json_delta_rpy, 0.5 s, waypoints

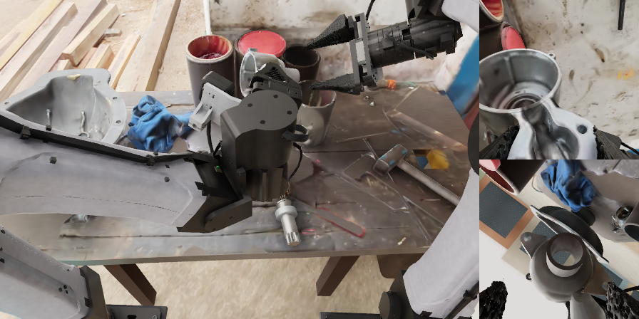R 372 -115 248, 19 87 -45, -81 -12 -57, 69. L 306 -32 265, 100 -4 -1, -1 -26 97, 48. Camera -90 -7 567, 62 3 -78, 4 -100 -1

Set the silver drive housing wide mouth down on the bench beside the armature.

{"right": {"position": {"x": 5.9, "y": 47.8, "z": -32.6}, "rotation": {"roll": 0.1, "pitch": 1.6, "yaw": -0.5}, "grip": 0.74}, "left": {"position": {"x": 0.3, "y": 0.2, "z": -1.6}, "rotation": {"roll": 0.7, "pitch": 0.2, "yaw": 0.1}, "grip": 0.05}}
